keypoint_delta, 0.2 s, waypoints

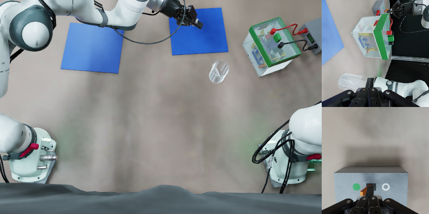R 791 1054 708, -1 100 0, 37 0 -93, 0. L 165 945 639, 87 36 -34, 34 -93 -12, 0. Camera 1146, 1 96 29, 100 -1 0

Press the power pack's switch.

R504468487498500507502500499 L500500500501496499498504500
